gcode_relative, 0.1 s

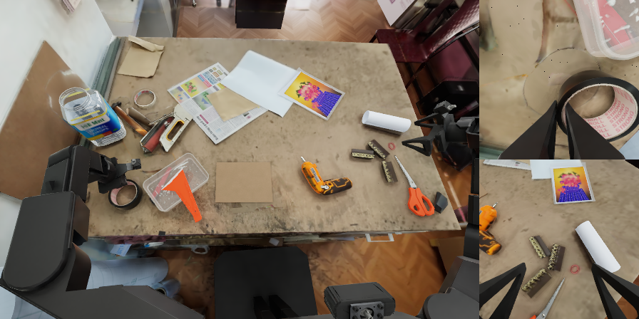R 612 -429 157, 46 46 -76, 71 -71 0, 99. L 543 546 29, 3 -9 -100, -96 -29 0, 11. Base. Camera 292 190 765, 39 -6 -92, -7 -100 4

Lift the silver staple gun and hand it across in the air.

T2 G91 G1 X3.8 Y-0.4 Z3.1 A-0.6 B-0.3 C0.4 S0.0
